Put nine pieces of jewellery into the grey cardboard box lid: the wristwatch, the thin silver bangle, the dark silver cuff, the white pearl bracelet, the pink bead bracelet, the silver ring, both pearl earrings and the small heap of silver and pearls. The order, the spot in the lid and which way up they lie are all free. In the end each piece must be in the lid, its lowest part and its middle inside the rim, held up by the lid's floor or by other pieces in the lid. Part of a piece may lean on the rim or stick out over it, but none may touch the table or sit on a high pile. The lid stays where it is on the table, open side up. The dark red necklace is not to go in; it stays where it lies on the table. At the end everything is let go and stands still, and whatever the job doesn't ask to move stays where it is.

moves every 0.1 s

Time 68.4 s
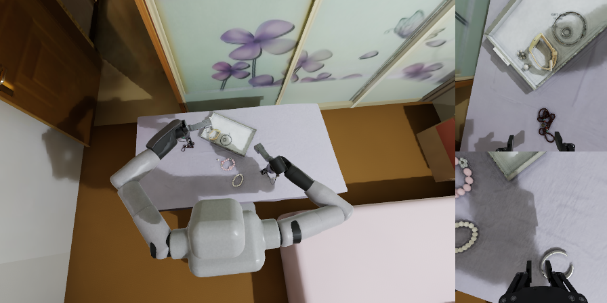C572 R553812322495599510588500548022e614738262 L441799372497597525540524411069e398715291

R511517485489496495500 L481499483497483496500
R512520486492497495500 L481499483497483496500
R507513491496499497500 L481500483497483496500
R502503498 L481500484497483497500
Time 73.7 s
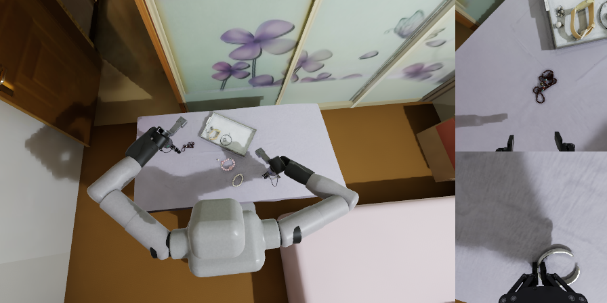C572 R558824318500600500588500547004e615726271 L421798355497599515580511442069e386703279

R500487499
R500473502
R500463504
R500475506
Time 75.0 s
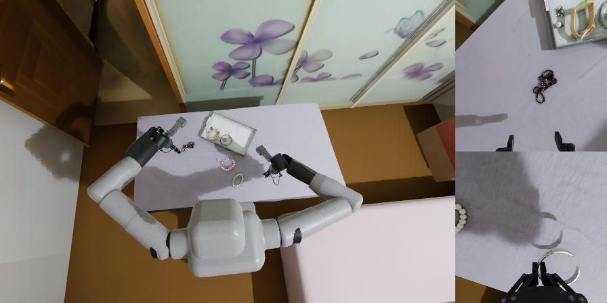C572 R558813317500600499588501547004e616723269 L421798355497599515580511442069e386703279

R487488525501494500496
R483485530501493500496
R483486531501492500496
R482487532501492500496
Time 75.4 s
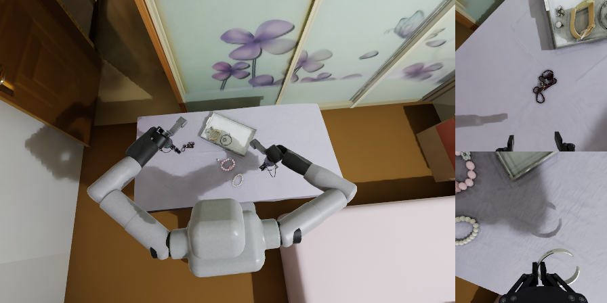C572 R551808328499600499582501557004e610720280 L421798355497599515580511442069e386703279

R485485534502492499496
R485486534502492499496
R485488534501492499496
R485489532501493499496
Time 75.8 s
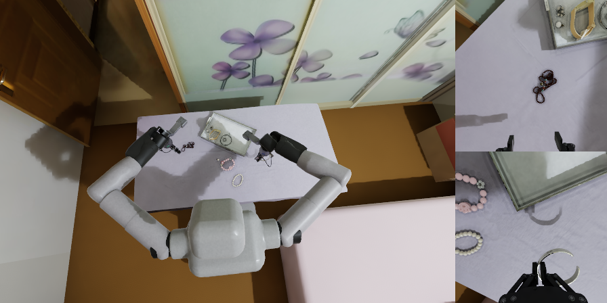C572 R544804341499600500575501566004e601710292 L421798355497599515580511442069e386703279

R484490532501493499496
R483492533501492499496e470482524
R484493532501492499496
R484496532501493499496
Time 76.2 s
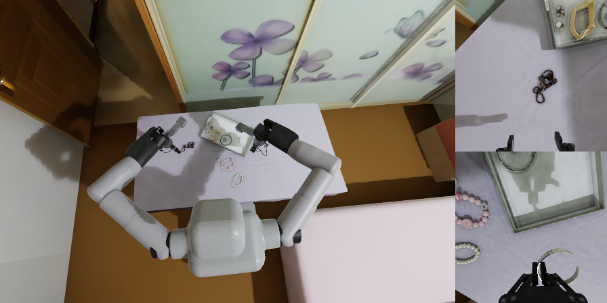C572 R537801353499600501567499574004e590704301 L421798355497599515580511442069e386703279

R483500531500493500496
R482502530500493500496e461486519
R484507529500493499496e457488519
R486509533501492498496
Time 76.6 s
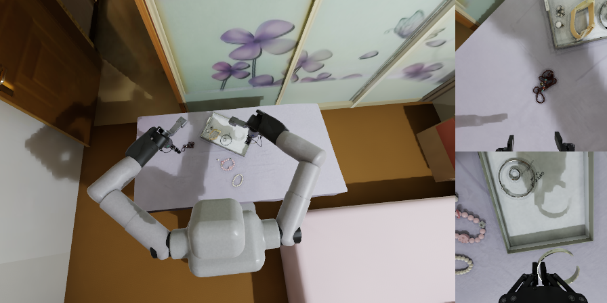C572 R530802366498600501559500581004e575701308 L421798355497599515580511442069e386703279

R486511530501493498496
R487520523501493498496
R488528519500492499496
R491530515499493499496
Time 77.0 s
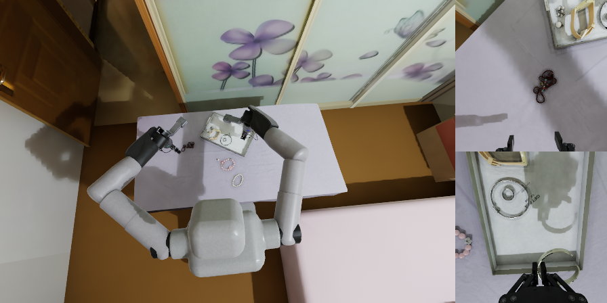C572 R524809375499600502549499587004e562707312 L421798355497599515580511442069e386703279

R495530510500496499496
R496532506500497500496e489531502
R499528501e494529501
R496523497
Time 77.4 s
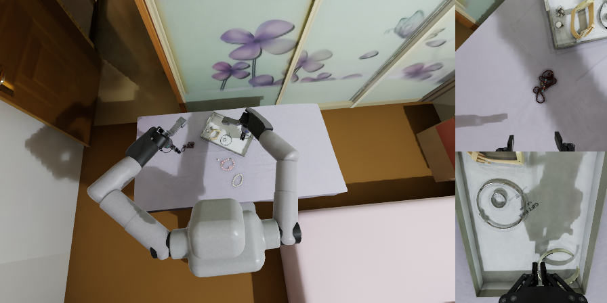C572 R524819378499600503546498589004e557716313 L421798355497599515580511442069e386703279

R497512498499500500514
R498505499499500500513
R499502499500500500510
R501502499
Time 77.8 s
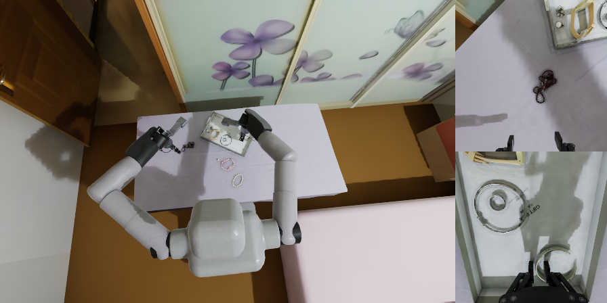C572 R523822378499600503546498589016e556718313 L421798355497599515580511442069e386703279

R500501498
hold
hold
R500493500
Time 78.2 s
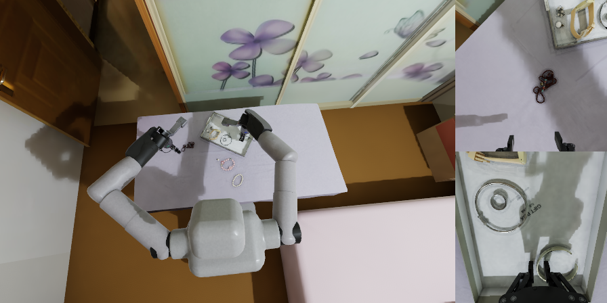C572 R523822378499600502546498589016e557717313 L421798355497599515580511442069e386703279

R500485500
R500471501
R500462501
R500473503
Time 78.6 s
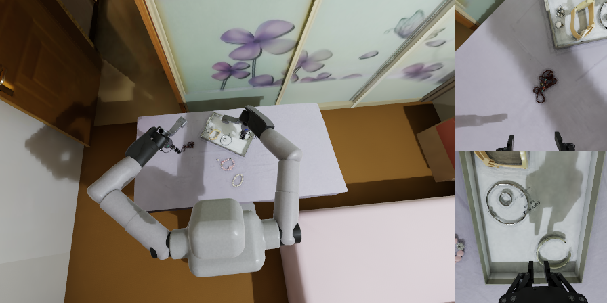C572 R523813377499600502546499589016e559711313 L421798355497599515580511442069e386703279

R499489502
Re503503500
Re503504500
hold
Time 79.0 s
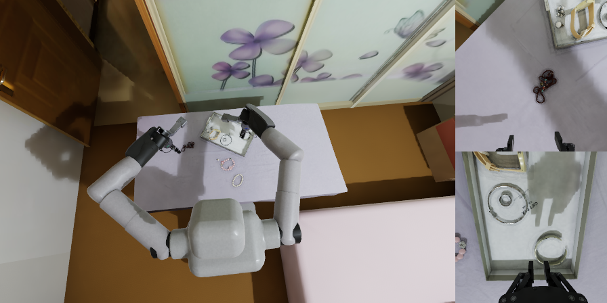C572 R523810378499600502546498589016e560710313 L421798355497599515580511442069e386703279

hold
hold
hold
hold
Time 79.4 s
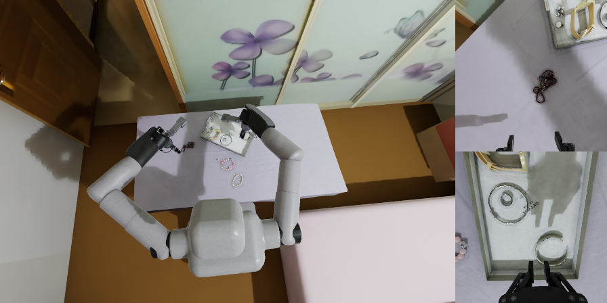C572 R523810378499600502546498589016e560711313 L421798355497599515580511442069e386703279

hold
hold
R493501487499500500512
R485501474499500500512
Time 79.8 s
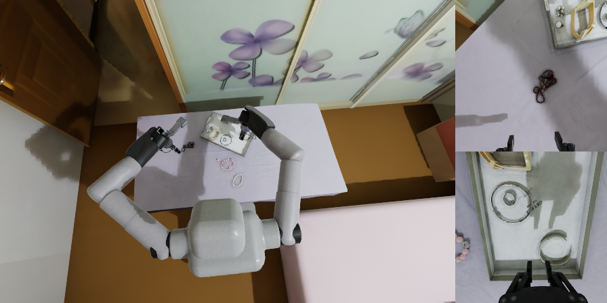C572 R522811374500600502546498589023e562710313 L421798355497599515580511442069e386703279

R482499472499499500508
R482498473
R481498471
R482499472
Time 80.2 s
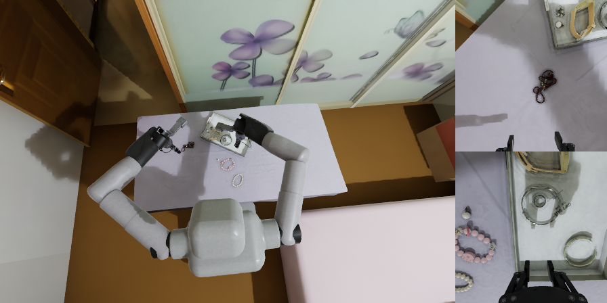C572 R515810365500600502546498589028e566710312 L421798355497599515580511442069e386703279

R482501471499498501500e504495499
R482502469e501493499
R485500474
R484501473
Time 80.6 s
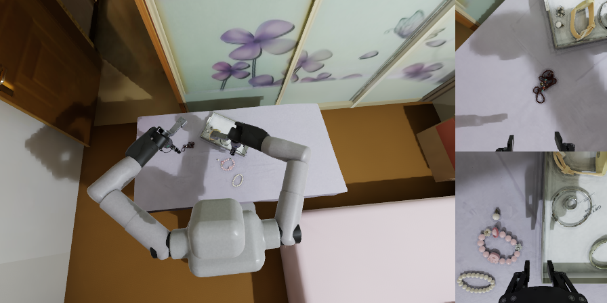C572 R508811352500600502545499589028e568709312 L421798355497599515580511442069e386703279

R482503470499499500500
R482504470e494495501
R482504471499498501500e491489502
R486502476
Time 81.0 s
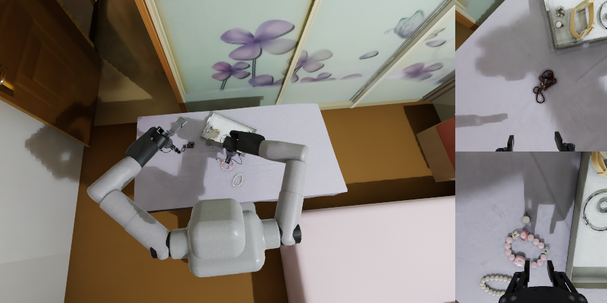C572 R502812341499600500545500590028e567709312 L421798355497599515580511442069e386703279

R487503478
R489503484
R491505486e485486502
R492506489e482482502
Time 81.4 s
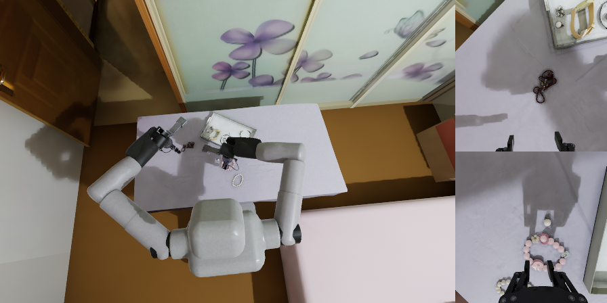C572 R497815332498600499544501590028e563707312 L421798355497599515580511442069e386703279

R497504494
R497503495
R496503494
R496504494e488491501
